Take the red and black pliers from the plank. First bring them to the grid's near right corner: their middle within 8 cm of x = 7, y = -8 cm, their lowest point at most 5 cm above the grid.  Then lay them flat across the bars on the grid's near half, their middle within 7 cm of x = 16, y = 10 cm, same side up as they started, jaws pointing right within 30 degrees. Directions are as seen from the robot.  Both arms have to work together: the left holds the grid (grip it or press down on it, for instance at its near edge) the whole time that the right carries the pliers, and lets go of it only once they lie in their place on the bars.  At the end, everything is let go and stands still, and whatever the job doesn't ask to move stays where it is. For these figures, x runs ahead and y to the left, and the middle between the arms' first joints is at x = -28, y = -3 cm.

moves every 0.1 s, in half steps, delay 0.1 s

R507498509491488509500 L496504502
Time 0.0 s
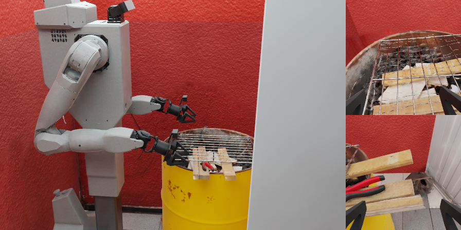C520 R518690629592538492490503401089e361677650 L534688751593536492490503401089e375678762

R514498521484478518500 L496504498500500502500
R522488522478472518500 L492508499498500504493
R526482521478470518500 L490510501499502506494
R524488522476470519495 L488512501501502508492
R524490520476472519495 L488512503501500508495
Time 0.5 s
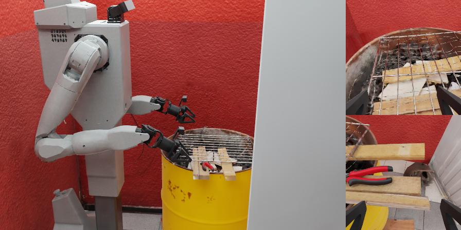C520 R520690633585553503510489401088e367678634 L533690752592538492490502400082e374677762

R524490520478472518495 L488512501499500506491
R524490520478472518500 L486514503499502506494e492496515
R526492515476472519500 L486516503499502508491e492494517
R526494515476472521500 L486518503501502510494
R524496514476472521500 L488516503501500508491
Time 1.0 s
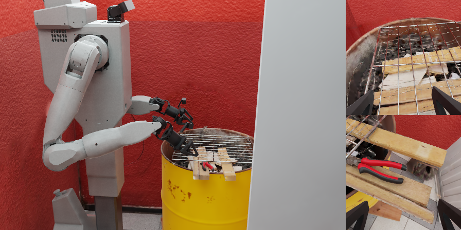C520 R525689639573567511536475410083e382678613 L530695753589544492490502401068e373676764

R521504528477472527500e579550632 L486516503501500508494
R519512544476464535495e596538588 L486516503499500508490
R526506533470462537495e615524538 L486518503499500510493
R531500529466462536500e626510491 L488518503501502510490
R533498527466462536500e630496456 L490516501501502508494
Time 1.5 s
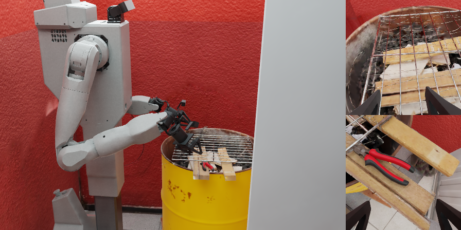C520 R527690642562578513554470421078e392684624 L527698754586550493490502400054e372676764

R533498527467462534500e628486440 L490516501499502508490
R534496516467464530500e622480441 L488518501499500510493
R534498512469466526495e613478452 L490518501499500510490
R534500512471466525495e605478467 L490516499499500508494
R530502515472468523500e596478478 L492516499499502508491
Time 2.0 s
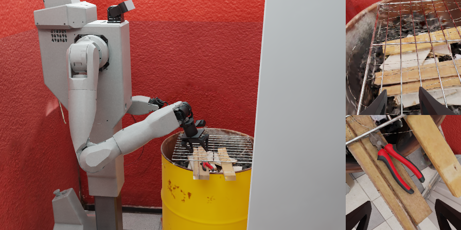C520 R533691649535593507582473449075e418681614 L525703755582557493490501400036e372676765

R530500513476472521500 L492516499501502508494
R526500515478472520500 L492514499501500508492
R524504501473470525500e655352332 L494512499499500508500
R529508493465466530495e677332348 L496512498499502508500e505502513
R532512497459462535495e693314371 L498512498501502506500e508502517
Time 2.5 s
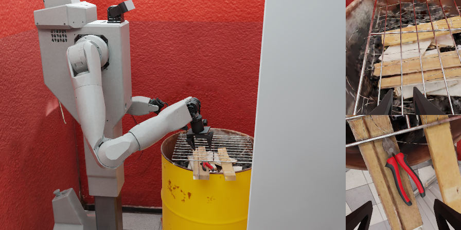C520 R537692656523597501593479470073e438671601 L523707756578563492490501401025e372676765

R532516497458458539500e700306394 L500508500501500506500
R531518491456458541500e700300410 L500504498
R532518480454460539500e693302427 L502500496
R529516469457468535500e670316435 L502498496
R530516465457470535500e660326451 L502500496500502502500
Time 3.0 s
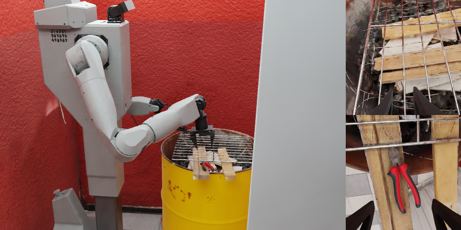C520 R539693663514599495598486486069e455658592 L522710757575566493490501400025e372676767

R530514461457470533500e653330463 L502500496e508502515
R534512462457470533500e647336478 L502500496498500502500
R534510462459470531500e640344491 L502500496
R532504462465476526500e616368496 L504498496
R530500463470482519500e592390498 L504498496
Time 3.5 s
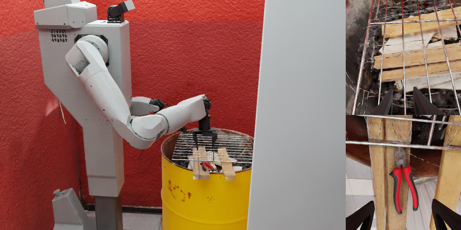C520 R540696664503599484600497500069e469644589 L521711757574567493490501400025e373676768

R529494467477488514500e570414498 L504496496
R525490475485492508500e548438501 L503496494
R520488484490496503500e528464501 L502496496
R513490495 L502498496
hold
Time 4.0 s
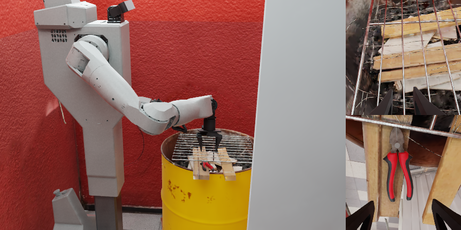C520 R544695659497596474600504506069e480632589 L522711757574566493490500400025e373676768

R496506500
R496506500
R498506500
R498504500
hold
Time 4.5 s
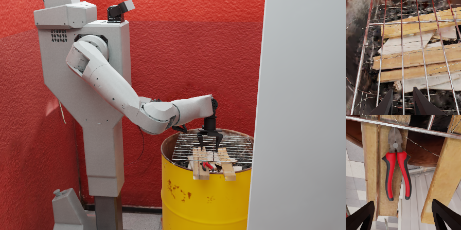C520 R544695659498596473600504506069e480632589 L522711757574566493490500400025e373676768

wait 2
R493528493492498501500 L500522500
R489552487486496501500 L498542500
R489552489486496503500 L498544500
R491542491488498503500e517488512 L498538502
R499532492490498501500e519482510 L500532502
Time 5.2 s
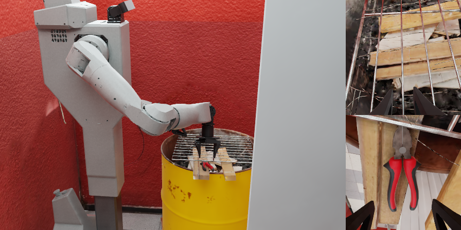C520 R541705657496594465599508509069e480633591 L522718756574567493490500400025e373676768

R509520491492498499500 L500526500
R512512495494500499500 L500522500
R506514495 L500514500e503500512
R500514496496500500500 L502508500e503500514
R499512494 L502504502
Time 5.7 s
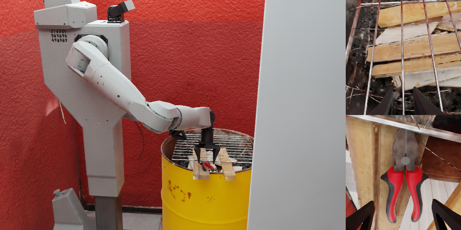C520 R541710655495591459599509509069e483632593 L521723756574567493490500400025e373676768

R499514494496498500500 L503504506
R500510496 L502502504
R500510498 L502500502502500500476
R502512498 L502500502502500500476
R502508496 L500500502500500500489
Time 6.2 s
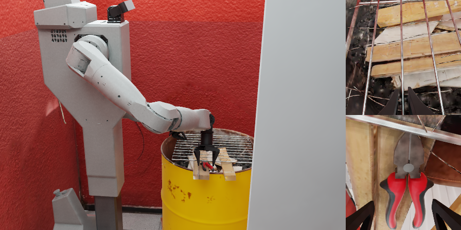C520 R540713654495590457599510510069e483633594 L522723756574567493490500400009e373676769

R500504498
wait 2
R502496500
R502492502
R502494500500500498460
R502496500500500498460
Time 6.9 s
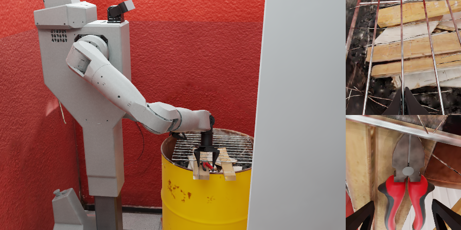C520 R540714654495590457599510510062e482634594 L522723756574567493490500400005e373676769

R500498500500500500460
R500498500500502500460
R502498500500502500460
R502498500500500500460
R503492490
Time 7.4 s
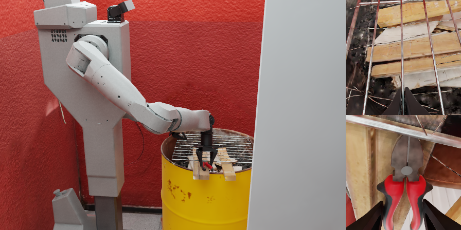C520 R541714654496590457599509510046e482633593 L522723756574567493490500400005e373676769

R504488479
R499462476500486498490
R495436476502472498490
R479434496504454498490
R469444509506444495490
R449470532506438497490
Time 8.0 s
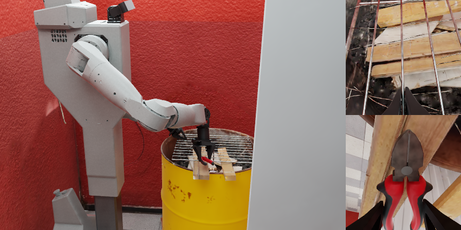C520 R538703652507591459594508534046e479628585 L522723756574567493490500400005e373676769

R434488543504436502490
R429504554504436502490
R426510564506436499490e466530488
R431514568506436499490e461542492
R425526568506436503490
